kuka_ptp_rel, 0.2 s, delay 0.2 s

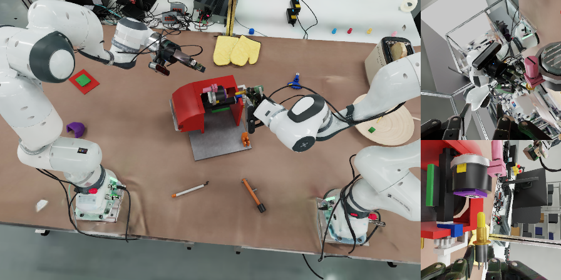R joints -52 38 113 -153 -126 118 31, 353 -86 284, 82 42 -40, 35 19 92, 18. L joints -3 11 -17 -122 -80 85 -105, 379 112 374, -48 -88 1, 44 -25 -86, 34. Camera -283 28 1110, 44 3 -90, 9 -100 1

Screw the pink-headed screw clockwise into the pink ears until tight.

R: PTP_REL {A1 3.77, A2 -2.97, A3 -4.24, A4 -0.60, A5 -4.18, A6 -1.67, A7 6.47}
R: GRIP(0.0)
L: PTP_REL {A1 0.03, A2 -3.51, A3 0.17, A4 -5.78, A5 -5.36, A6 1.66, A7 -4.06}
L: GRIP(34.4)
